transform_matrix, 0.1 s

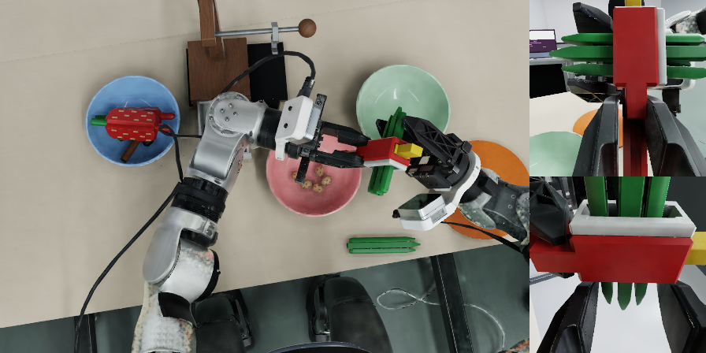R 305 -145 201, 56 70 45, -18 -42 89, 41. L 279 -112 170, -39 -91 10, -92 39 0, 15. Camera 146 27 816, 19 -2 -98, -12 -99 0
right matrix: -0.807 -0.182 0.562 0.305 0.580 -0.424 0.696 -0.145 0.112 0.887 0.447 0.201; gripper: 0.041
left matrix: 0.036 -0.919 -0.392 0.279 0.089 0.394 -0.915 -0.112 0.995 -0.002 0.096 0.170; gripper: 0.015

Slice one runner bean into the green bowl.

right matrix: -0.812 -0.186 0.554 0.305 0.575 -0.425 0.700 -0.143 0.105 0.886 0.451 0.202; gripper: 0.036
left matrix: 0.035 -0.920 -0.391 0.279 0.087 0.393 -0.915 -0.112 0.996 -0.002 0.094 0.170; gripper: 0.000
